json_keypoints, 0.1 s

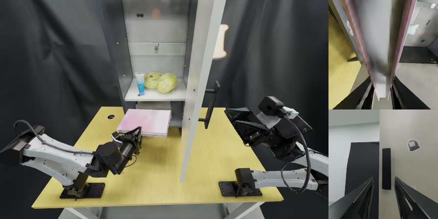R 6 -201 494, -4 85 52, 100 4 2, 47. L 151 105 279, 93 -35 4, 0 9 100, 31. Camera -250 -5 723, 79 -1 -61, -1 -100 0
{"right": {"points": [10.7, -302.6, 431.1, -28.0, -201.8, 493.4, 39.0, -199.2, 494.7]}, "left": {"points": [38.9, 147.1, 275.1, 150.9, 107.0, 304.8, 151.1, 102.3, 253.8]}}

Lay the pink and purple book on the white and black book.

{"right": {"points": [13.9, -291.6, 422.1, -23.4, -189.8, 483.3, 42.6, -187.1, 483.3]}, "left": {"points": [42.7, 134.0, 262.7, 152.4, 85.3, 271.9, 152.4, 85.6, 251.9]}}
